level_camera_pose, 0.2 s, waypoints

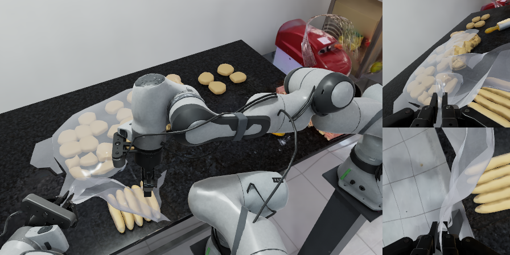R -126 791 515, -9 97 -24, -15 22 96, 10. L -346 783 491, 12 39 91, 87 39 -28, 9. Camera 1057, 0 72 70, 100 0 0
R469698379491597476485522596010 L413696373512539591587539472009

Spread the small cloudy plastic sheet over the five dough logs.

R473696378476593473486524596000 L412696370511537592586542473000
